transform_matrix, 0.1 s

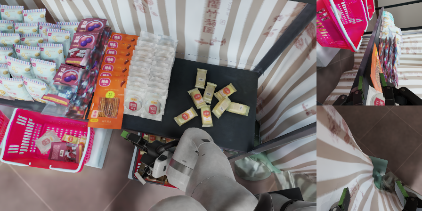R 346 -506 813, 46 1 -89, 4 -100 1, 87. L 350 177 460, 59 76 -27, 16 22 96, 34. Camera 154 87 1320, 33 -5 -94, -15 -99 0
right matrix: 0.888 0.037 0.459 0.346 0.039 -0.999 0.006 -0.506 0.459 0.013 -0.888 0.813; gripper: 0.087
left matrix: -0.789 0.165 0.592 0.350 0.615 0.216 0.759 0.177 -0.003 0.962 -0.272 0.460; gripper: 0.034

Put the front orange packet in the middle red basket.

right gripper: 0.088
left matrix: -0.790 0.112 0.603 0.361 0.613 0.148 0.776 0.208 -0.003 0.983 -0.186 0.455
